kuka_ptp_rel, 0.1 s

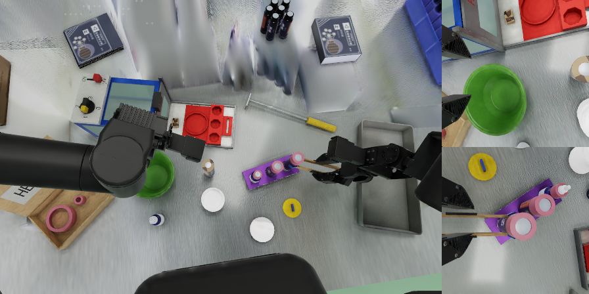R joints -34 -97 59 -135 -42 37 31, 301 -296 108, 12 34 -93, 95 -32 0, 34. L joints 83 139 66 -138 -10 81 -82, 358 184 173, 7 23 -97, -96 28 0, 51. Camera 176 -2 830, 27 -1 -96, -5 -100 0

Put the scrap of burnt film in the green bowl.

R: PTP_REL {A1 0.18, A2 0.33, A3 0.18, A4 0.26, A5 0.24, A6 -0.07, A7 -0.14}
R: GRIP(19.5)
L: PTP_REL {A1 0.68, A2 3.48, A3 0.97, A4 1.69, A5 0.39, A6 2.04, A7 -0.64}
L: GRIP(52.3)
